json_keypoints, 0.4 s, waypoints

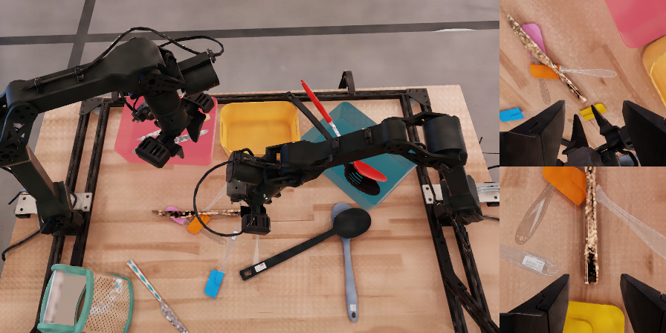R 27 34 52, -2 46 -89, 100 1 -1, 35. L 102 145 212, -8 -10 -99, 83 -56 -1, 41. Camera -291 3 902, 45 1 -90, -2 -100 -2
{"right": {"points": [29.5, -20.4, 159.1, 0.1, 34.1, 52.7, 54.6, 34.7, 51.9]}, "left": {"points": [112.3, 157.6, 330.5, 127.2, 128.0, 211.2, 77.0, 162.2, 211.9]}}

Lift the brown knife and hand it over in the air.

{"right": {"points": [30.2, 0.8, 122.1, 0.6, 55.6, 15.9, 55.7, 56.4, 15.3]}, "left": {"points": [112.3, 157.4, 330.5, 127.4, 127.7, 211.2, 76.8, 162.1, 212.0]}}
